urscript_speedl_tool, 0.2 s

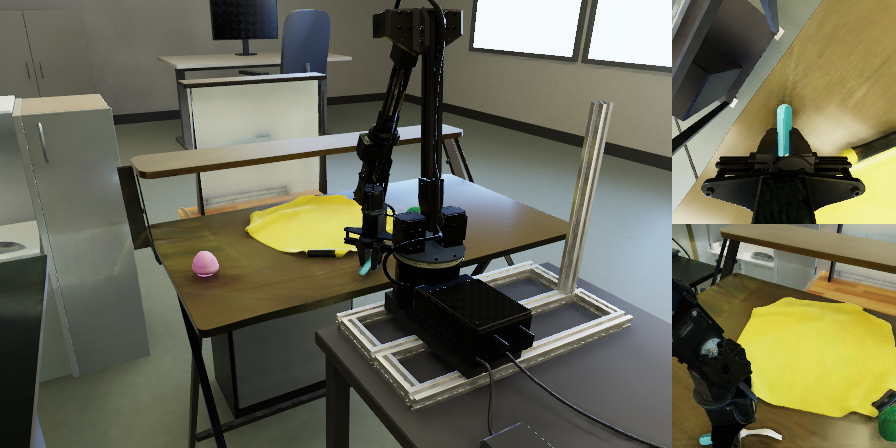R 61 412 819, -1 100 2, -91 -1 42, 13. Camera 430, 0 39 92, 100 0 0

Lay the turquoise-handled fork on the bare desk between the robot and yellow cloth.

speedl(in_tool([0.003, 0.001, -0.001, 0.00, 0.00, 0.00]), a=5)
rq_move(255)
